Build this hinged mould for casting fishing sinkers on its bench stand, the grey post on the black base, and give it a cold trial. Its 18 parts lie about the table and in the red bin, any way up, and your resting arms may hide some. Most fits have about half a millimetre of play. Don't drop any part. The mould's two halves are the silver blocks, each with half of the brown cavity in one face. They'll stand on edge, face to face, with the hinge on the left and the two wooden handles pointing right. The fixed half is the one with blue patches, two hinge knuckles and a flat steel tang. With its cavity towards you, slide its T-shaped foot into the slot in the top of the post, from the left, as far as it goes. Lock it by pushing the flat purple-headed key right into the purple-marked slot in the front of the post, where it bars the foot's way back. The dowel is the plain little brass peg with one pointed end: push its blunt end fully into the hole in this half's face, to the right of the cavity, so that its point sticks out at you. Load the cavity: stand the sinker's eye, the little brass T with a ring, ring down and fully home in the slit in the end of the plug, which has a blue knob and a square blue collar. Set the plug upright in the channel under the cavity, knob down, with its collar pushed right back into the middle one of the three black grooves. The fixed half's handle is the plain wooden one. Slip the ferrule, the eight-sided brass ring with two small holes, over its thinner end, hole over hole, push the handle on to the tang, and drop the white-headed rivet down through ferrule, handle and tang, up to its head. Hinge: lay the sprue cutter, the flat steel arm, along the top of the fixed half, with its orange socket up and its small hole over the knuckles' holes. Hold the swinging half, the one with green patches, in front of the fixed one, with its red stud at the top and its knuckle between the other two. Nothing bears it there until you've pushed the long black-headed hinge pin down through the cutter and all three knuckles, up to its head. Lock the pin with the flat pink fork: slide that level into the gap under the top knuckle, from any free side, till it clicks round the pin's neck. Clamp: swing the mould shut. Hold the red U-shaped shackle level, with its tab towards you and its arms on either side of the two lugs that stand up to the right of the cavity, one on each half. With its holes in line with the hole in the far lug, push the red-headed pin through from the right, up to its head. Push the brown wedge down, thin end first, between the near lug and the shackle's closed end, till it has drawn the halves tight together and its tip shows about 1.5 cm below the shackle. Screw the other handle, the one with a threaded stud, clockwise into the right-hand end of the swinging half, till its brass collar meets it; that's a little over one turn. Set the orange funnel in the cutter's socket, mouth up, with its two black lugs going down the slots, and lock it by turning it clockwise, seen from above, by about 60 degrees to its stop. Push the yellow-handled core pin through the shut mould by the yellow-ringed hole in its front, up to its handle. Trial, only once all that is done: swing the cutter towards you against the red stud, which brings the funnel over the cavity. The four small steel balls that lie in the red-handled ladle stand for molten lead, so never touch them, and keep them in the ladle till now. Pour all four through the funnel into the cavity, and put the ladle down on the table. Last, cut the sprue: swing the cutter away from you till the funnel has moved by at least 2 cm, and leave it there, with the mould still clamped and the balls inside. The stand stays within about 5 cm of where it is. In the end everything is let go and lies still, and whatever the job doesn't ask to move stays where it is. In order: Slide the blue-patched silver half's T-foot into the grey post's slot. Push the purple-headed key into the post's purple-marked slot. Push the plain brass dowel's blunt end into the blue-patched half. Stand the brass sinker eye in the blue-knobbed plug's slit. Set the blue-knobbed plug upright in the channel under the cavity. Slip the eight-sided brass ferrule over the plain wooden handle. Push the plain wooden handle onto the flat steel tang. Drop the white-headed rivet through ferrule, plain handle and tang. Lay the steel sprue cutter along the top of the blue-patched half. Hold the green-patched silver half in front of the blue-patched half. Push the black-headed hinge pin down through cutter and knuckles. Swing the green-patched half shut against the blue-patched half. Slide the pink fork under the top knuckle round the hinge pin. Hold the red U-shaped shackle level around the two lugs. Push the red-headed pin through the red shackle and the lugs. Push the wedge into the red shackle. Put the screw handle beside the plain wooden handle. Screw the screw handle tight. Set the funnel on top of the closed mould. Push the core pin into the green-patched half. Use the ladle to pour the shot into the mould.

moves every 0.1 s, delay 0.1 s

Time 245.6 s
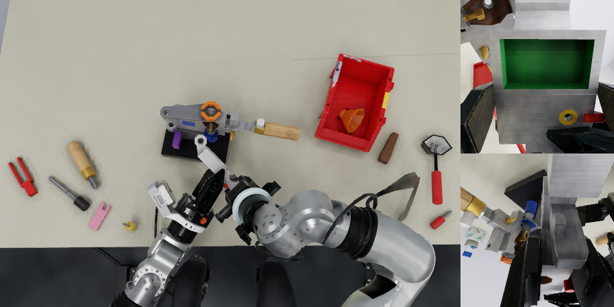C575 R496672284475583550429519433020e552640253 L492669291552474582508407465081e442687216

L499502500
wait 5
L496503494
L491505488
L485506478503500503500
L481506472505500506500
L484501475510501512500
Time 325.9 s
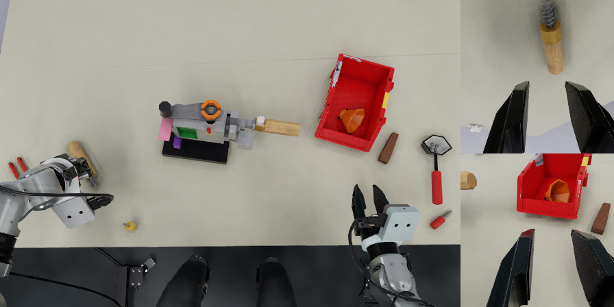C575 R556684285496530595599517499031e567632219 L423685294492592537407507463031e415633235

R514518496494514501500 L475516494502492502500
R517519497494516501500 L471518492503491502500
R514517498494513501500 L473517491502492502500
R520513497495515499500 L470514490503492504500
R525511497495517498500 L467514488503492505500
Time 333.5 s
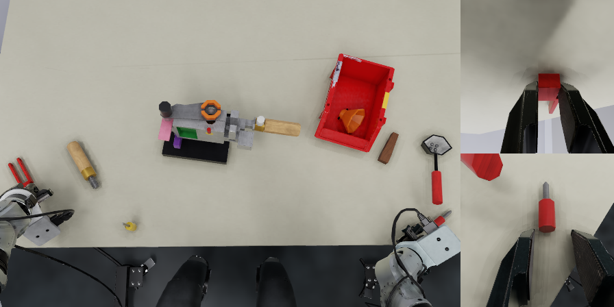C575 R596707267570550551559499419031e569648216 L393706288474587542417503445016e414638233

R503498507
R501498505
R499498504
R499498503
R499498503
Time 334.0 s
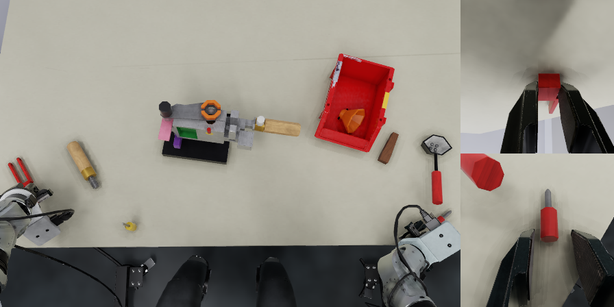C575 R597707269570550551559499419031e568649216 L393706288474587543417503445016e414638233

R499498504
R499498503
R500499502
hold
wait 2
R500499500500501500469
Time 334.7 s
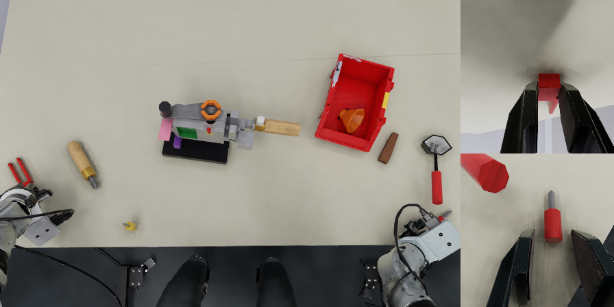C575 R597706269570550552559500420031e568649216 L393706288474587543417503445016e414638233

R500500500500501500469
R500500500500500500483
R500500500500500500488
R500500500500500500488
R500500499500500500488
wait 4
R499486496 L510482504501501498490
R498472493501501500490 L520464508502502496490
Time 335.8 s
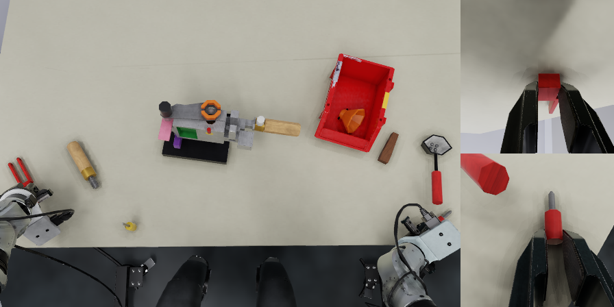C575 R597706269570549551559500419013e568648216 L393705288474587543417503445016e414637232

R495468499505497498490 L532464509503504493490
R491473510509493498490 L540476508502506491490
R492476516511489496490 L542483507502507491490
R495483512508492496490 L530488506501505493490
R495486511507491496490 L530489503501505494490
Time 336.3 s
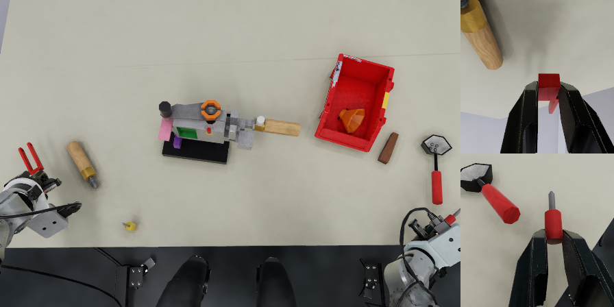C575 R596696269569544558563502422013e569640214 L404693291483586548415512449016e414632229

R493486511507490496490 L534487502501506494490
R492484512508487495490e500499494 L542483503502507492490
R494489509506491497490e500501493 L530488502501505494490
R492487512507490497490 L531488499501506495490
R490484514508489496490 L535487496501508495490
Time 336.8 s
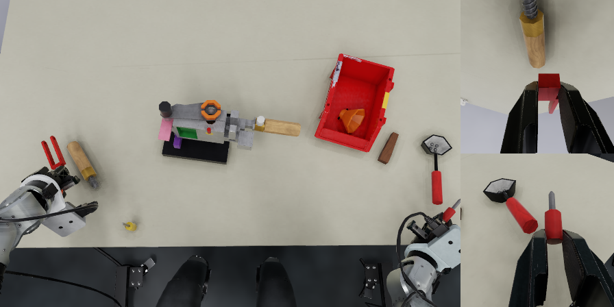C575 R594690273562534571574505433013e568639213 L417686292494586551413520456016e414630227

R490485511508487495490 L543483496501509494490
R493488508506491496490 L531489497500507495490
R491489507505490496490 L531489495500507496490
R489489506505489496490 L534488493500508496490
R487488507506487495490 L543484491500511495490
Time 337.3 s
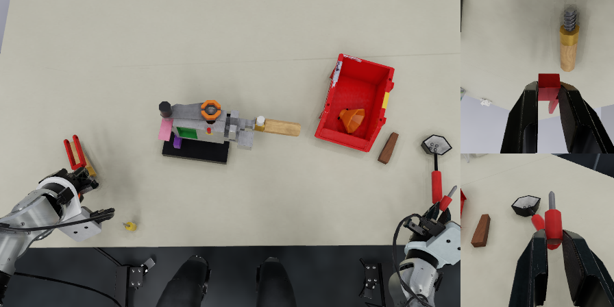C575 R591685277552524582583506445013e568638212 L430680290504585552410526465016e415629225

R490491505505491497490 L531490494500508496490
R489493504504490497490 L531490493499509497490
R487494502504489497490 L535490493499510498490
R484491503505486496490 L543486492499513498490
R489494502503490497490 L532491493499510498490
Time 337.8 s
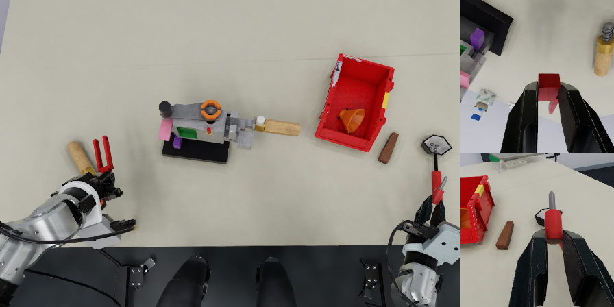C575 R585681279539515591592506460013e568637212 L444674287514584552407529477016e415628225

R488495502503490497490 L531490496499509499490
R486495502503489497490 L534489498498511501490
R483493501504487496490 L543485500499514501490
R488497500502491497490 L529490499499509501490
R486496500503490497490 L527490502499507502490
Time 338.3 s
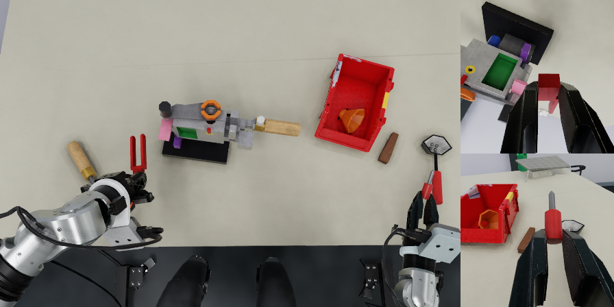C575 R579678281524508597597503476013e568637212 L459669287522584549405529492016e416630233

R484496501503488497490 L530489507499507504490
R481495501504486496490 L537486510499510504490e514511545
R480496500503485496490 L533486511499507506490e520508544
R478496500503484496490 L534485512500506506490
R480496500503486496490 L530486511501504506490
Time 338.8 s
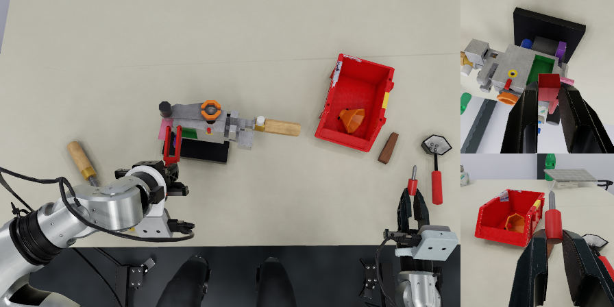C575 R572675282505502600600499495013e568637212 L473664290522586546403522504016e422633249

R480497500503485496490 L530491508500503508490
R478498500503484495490 L533492506500504510490
R481499499502486496490 L530493505501504510490e532480520
R480500499502485495490 L529501507502502511490e534480516
R478501499502484494490 L530509508501502513490
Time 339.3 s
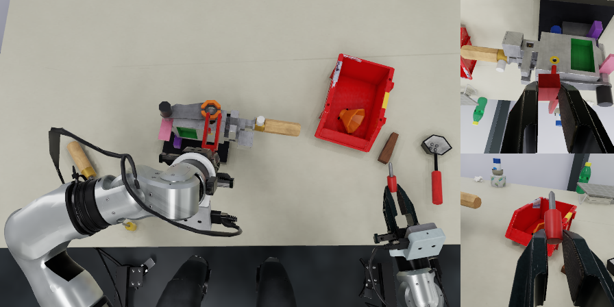C575 R563673283482498598598491518013e568638211 L487658293514587548401510511016e436629261

R483501499502487495490 L527512506500502510490
R481504499501486494490 L510514511502500506490
R479505500501484493490 L501519514502499502490e505498501
R476507502501480491490 L502515510e503494499
R477510503500480489490 L501508505
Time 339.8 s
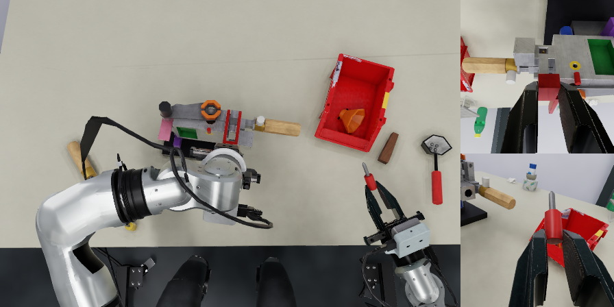C575 R554672284461496592591482538013e569641211 L495664296507588548401500513016e446627265

R478512505500481488490 L501502501
R478513507499481488490
R479514512498481487490 L502498500
R481514516497482486490 L503498500e503490497
R481513521495482486490 L502498499e503489496
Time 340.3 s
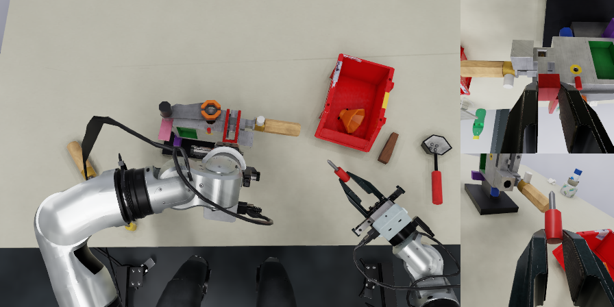C575 R544674288434503575570467563014e569648215 L494666297506588548401500513016e446625264

R480511524494483486490
R479507526492484486490 L500503498
R478504526492484486490
R476497525491485487490
R475493524491486487490
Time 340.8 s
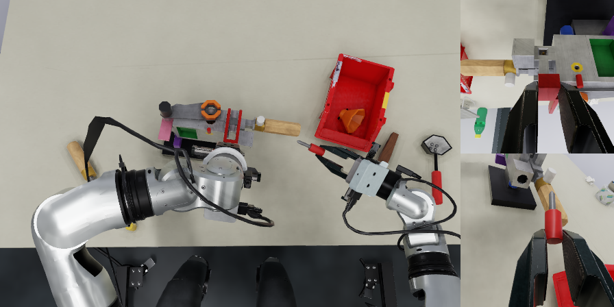C575 R532675301418524551539459582014e565653230 L495666297506587549401499514016e447623263

R484495515493491491490
R482494511493493492490 Le502492497
R480490510494493493490 Le502492497
R475486511495492493490
R481490509496494495490 L499502499
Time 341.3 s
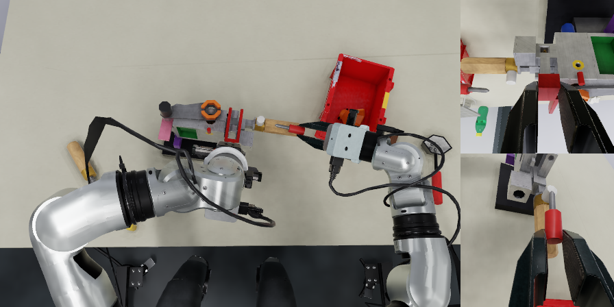C575 R524671308416540535520463591014e560650243 L495665297506587549401499514016e447621263

R485497506497497497490
R485500505
R485501504
R485498504
R486497504
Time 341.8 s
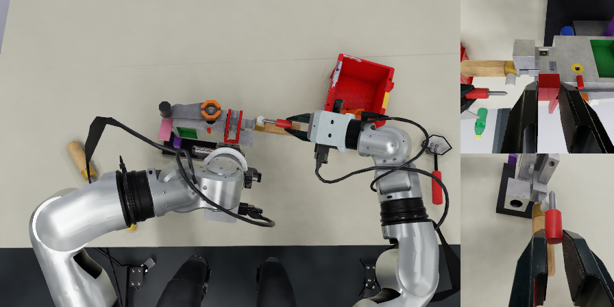C575 R519672311417545531517467593014e556649248 L495666297506587549401499514016e447621263

R486496504502498500490
R486496504
R487497504
R490496503
R492494502
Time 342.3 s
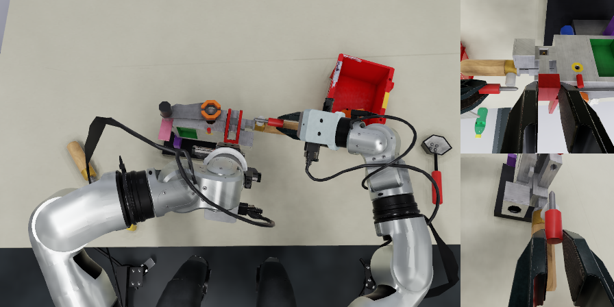C575 R516673312417546531516466593014e555650249 L495666297506587549401499514016e447620263

R493493502
R493493502
R493492501
R494492501
R495495501
R497497501
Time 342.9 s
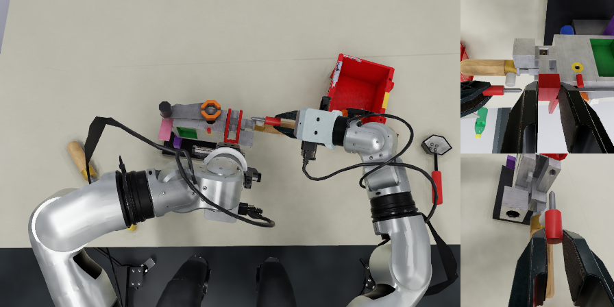C575 R514672312416546531515465593014e555649250 L495666297506587549401499514016e447620263

R498498500
hold
hold
hold
hold
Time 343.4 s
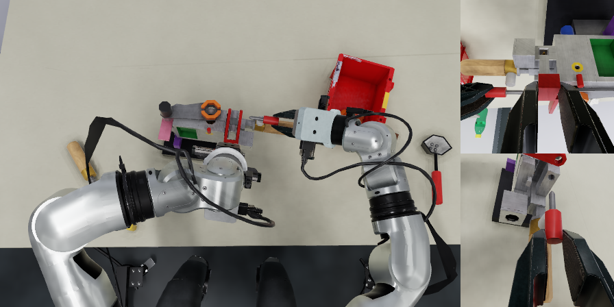C575 R514672312416545530515465593014e554649250 L495666297506587549401499514016e447620263

L500503503
L500505505501499501490
L500504505
L500505503
L499504502
L499505501
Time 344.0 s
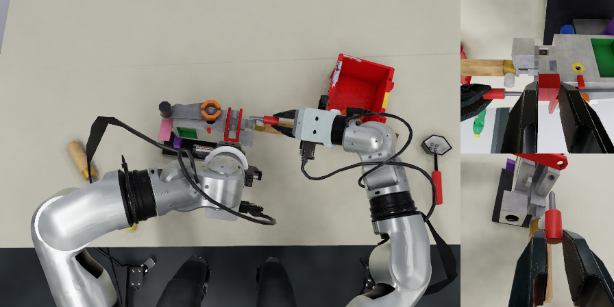C575 R514671312416545530515465593014e554649250 L495667298505587549401499513016e448621263

L500505500
L500507500
L500509501
L500510501
L500509501
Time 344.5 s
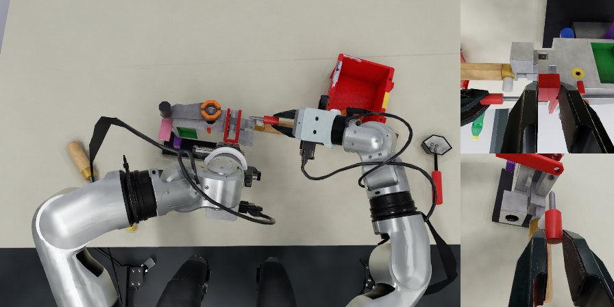C575 R514671312416545530515465593014e554649250 L495669298505587549401499512016e448622263

L500508500
L500506500
L500505500
L500505500
L500505500
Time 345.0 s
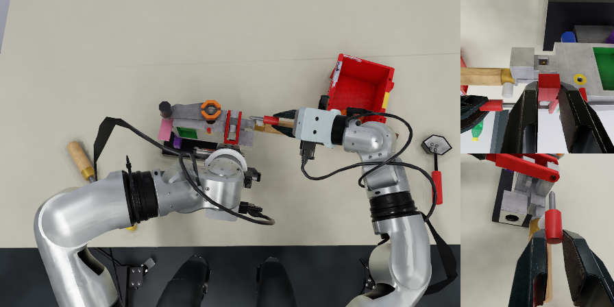C575 R514671312416545530515465593014e554649250 L495671298505587549401499512016e448623264

L500504500
L500503500
L500502500
L500502500
hold
hold
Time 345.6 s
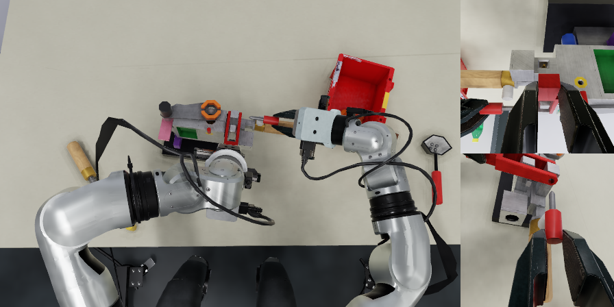C575 R514671312416545530515465593014e554649250 L495672298505587549401499513016e448623264

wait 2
R498500500
R496500501500499500490
R494500501
R493501501499499501490
R494502500
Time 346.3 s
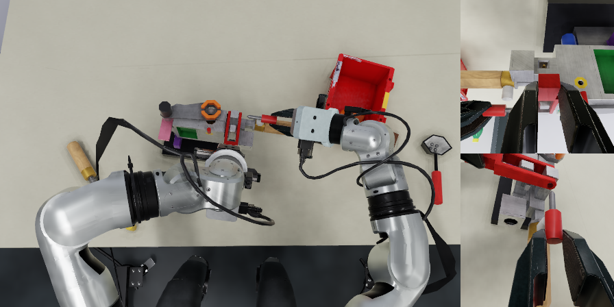C575 R513671313416545530515465592014e554649250 L495672298505587550401498513016e448623264

R494501500
R495500501
R493500500
R495500500
R496501500
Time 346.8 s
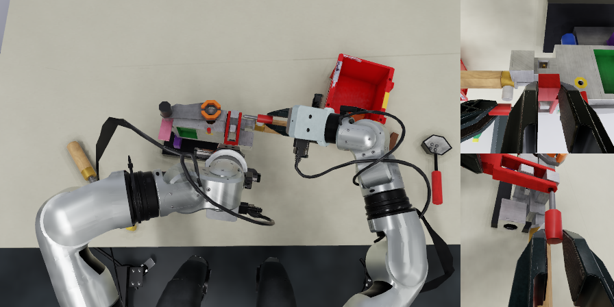C575 R511671313416545530515466593014e553649251 L495672298505587550401498513016e448623264

R497500500
R498500500
hold
hold
R498501501
R496501501
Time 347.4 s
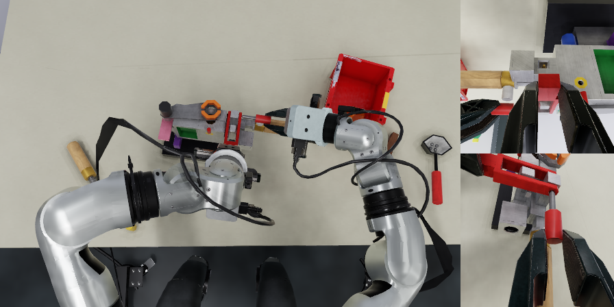C575 R510671313415544529514466593014e553650251 L495672298505587550401498513016e448623264

R495501501
R495501501
R493501501
R493500501
R493500501
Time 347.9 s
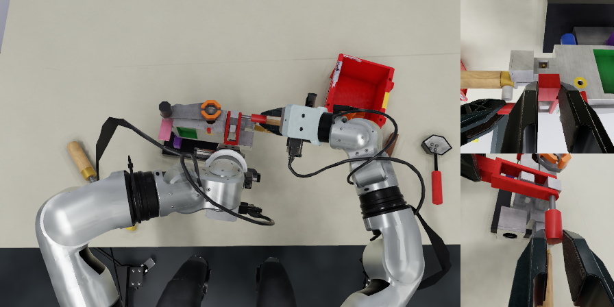C575 R508672313415544529514466593014e552650252 L495672298505587550401498513016e448623264

R493500501
R493501501
R493501501
R494500501
R495500501
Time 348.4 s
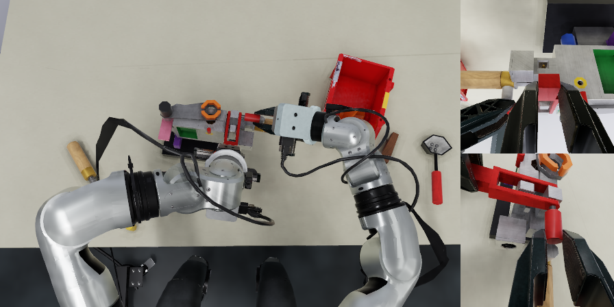C575 R505672314415544529514466593014e551650253 L495672298505587550401498513016e448623264

R496500501
R495501501
R496500501
R497500500
R498501500
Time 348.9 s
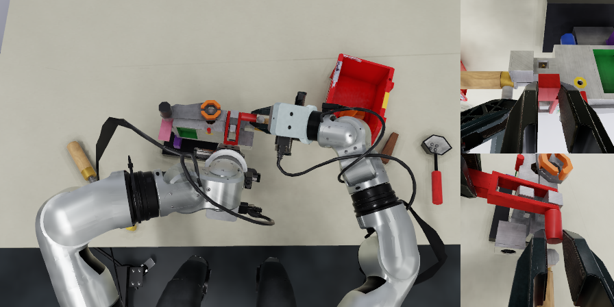C575 R504671314415544529514466593014e551650253 L495672298505587550401498513016e448623264

R500500500
hold
hold
hold
R500500500500500500514 L500500500500500500514
R500500500500500500512 L500500500500500500512
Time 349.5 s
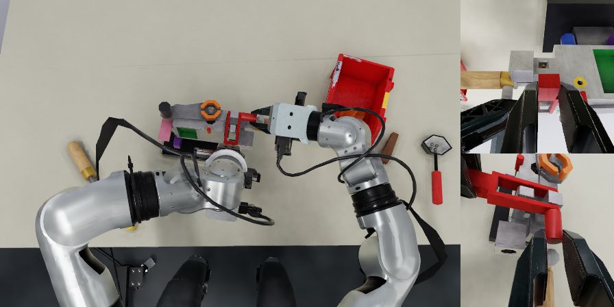C575 R504671314415545529514466593014e551649253 L495672298505587550401498513016e448623264

R500500500500500500510 L500500500500500500509
hold
hold
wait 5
R507497498500500500511 L500494497500500500514
R514494497500500500511 L500487493500500500514
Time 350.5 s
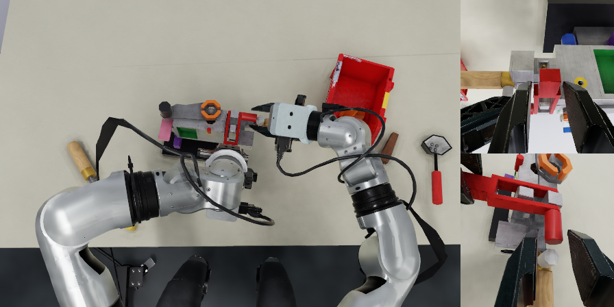C575 R504671314416545530515466593027e552649252 L495672298505587550401498513030e447623264

R526491492503499496507 L491484490498497498508
R533491488505498493500 L480484489497494497500
R530493488506497492500 L479488491497494497500
R522498488506496491500 L475497494496493497500
R520502488506495489500 L469505497495492497500
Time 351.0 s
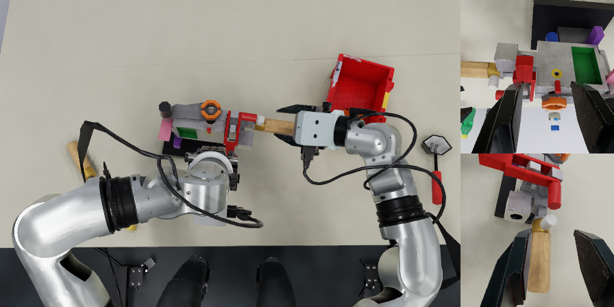C575 R515668310419550530509460591036e557646248 L489666295504588548400501507040e441621260

R521503488506496488500 L463510499495490497500
R520505488506495487500 L462514498495490498500
R520507488506495487500 L462515497495489498500
R519508488505495486500 L462515498495489499500
R519508488504495486500 L463515499496489499500
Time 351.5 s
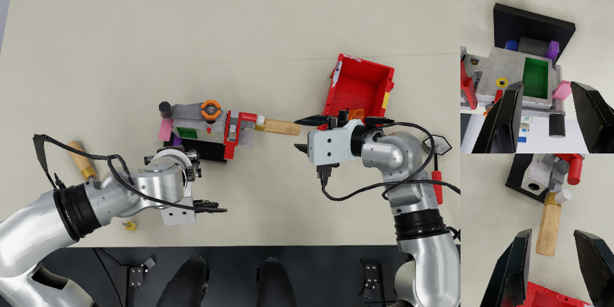C575 R523669305426561530496452588036e560643243 L474670295501591542401505491040e431623255

R519509488504495486500 L462515499496489499500
R520510488504496486500 L461514500496489499500
R520510489504496485500 L461514500496489499500
R520510491504496485500 L460515501496489499500
R520511493503497486500 L460515500496489499500
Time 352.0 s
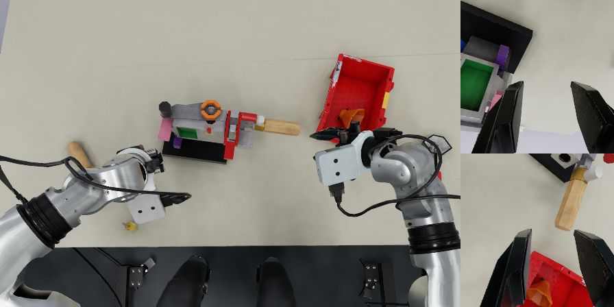C575 R531671300440574529477449582036e563640238 L455676295495593536404506472040e423627248

R521512494503497486500 L460515500495489499500
R521512495503498485500 L460515498495489499500
R521512496504498485500 L460515498495489499500
R522512497504498485500 L461516496496489500500
R523513498504498485500 L461517494496490501500
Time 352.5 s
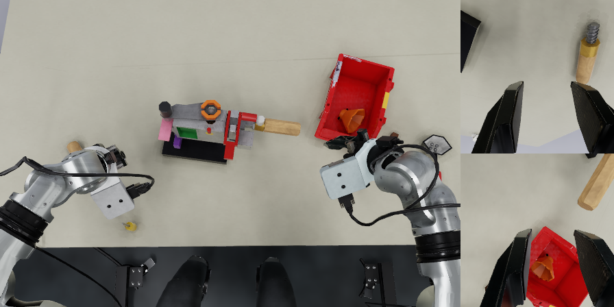C575 R539675298455584531461451578036e564639235 L438682296491595528410505456040e420629244

R523512499504498485500 L462518493496490501500
R524513500504498485500 L469526496497493501500
R524513501504498484500 L476534500497495500500
R523513502503498485500 L481535502498497501500
R527514503504498483500 L488521502
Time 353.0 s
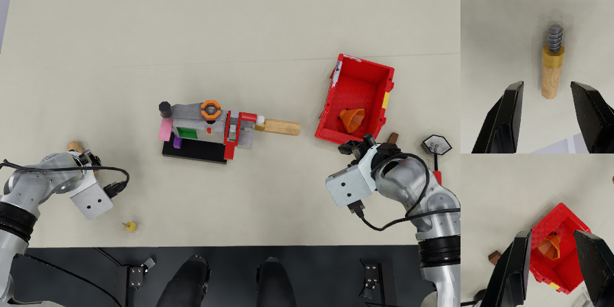C575 R547679298473590535447456572036e565638234 L426693295488597522415502447040e419632243

R530517504505497481500 L493508501
R533520506506496479500 L497502500
R535520508506495478500 L498501499
R534521507505493478500 L498501499
R533522506504493478500 L498501499
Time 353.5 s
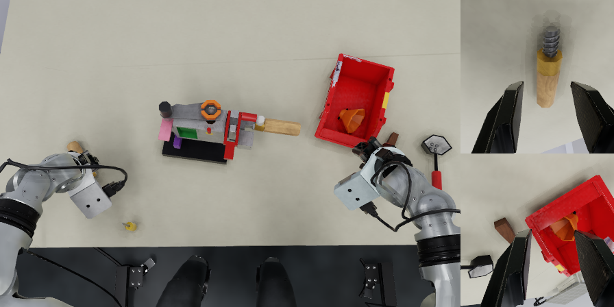C575 R557685300495591542430467563036e565639234 L424696295487597522416501446040e419633245

R524516502502496485500 L498501499
R521515500500496486500
R521514500500495487500
R522516499499495486500
R517512498499497491500
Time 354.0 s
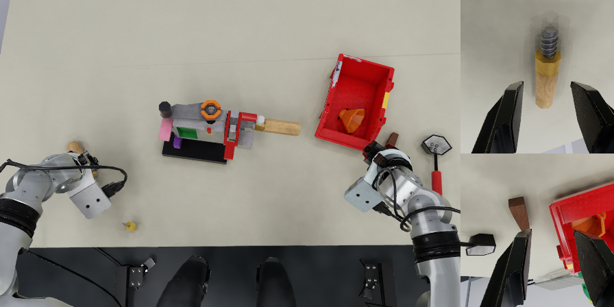C575 R566691302511589545418483554036e565641235 L423697295487597522416501446040e419633245

R514510497498498493500
R514509496498498493500
R513510496498498493500
R513509496498498493500
R513510496498498493500
